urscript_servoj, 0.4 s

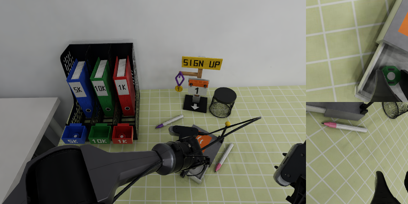R joints 9 38 -24 -5 40 -43, 194 -281 162, 64 4 -76, 63 -59 51, 32. L joints -61 120 -78 22 41 -65, 270 -52 23, 34 -6 -94, -18 -98 0, 23. Camera 23 24 591, 67 4 -74, 0 -100 -5
servoj([0.1556, 0.6582, -0.4187, -0.0835, 0.7010, -0.7574]) # right
rq_move(174) # right
servoj([-1.0625, 2.0974, -1.3688, 0.3843, 0.7218, -1.1393]) # left
rq_move(196) # left

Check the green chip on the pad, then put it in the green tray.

rq_move(177) # right
servoj([-1.0669, 2.0956, -1.3675, 0.3971, 0.7193, -1.1534]) # left
rq_move(215) # left
